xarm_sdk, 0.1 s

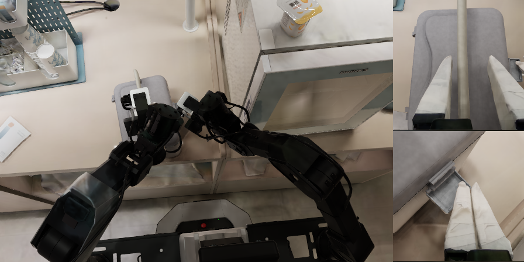R 430 44 124, 65 51 -56, 72 -63 27, 0. L 388 147 211, 79 11 -61, 13 -99 -1, 39. Camera 41 51 1018, 32 -3 -95, -10 -99 0
right.set_servo_cartesian([430.0, 44.0, 123.7, 154.4, -51.6, 69.4])
right.set_gripper_position(0)
left.set_servo_cartesian([388.2, 146.5, 211.1, -179.0, -52.4, 6.8])
left.set_gripper_position(340)

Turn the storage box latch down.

right.set_servo_cartesian([428.2, 45.1, 123.7, 153.9, -51.2, 70.0])
left.set_servo_cartesian([388.6, 148.8, 210.3, -178.9, -52.3, 6.6])
left.set_gripper_position(332)
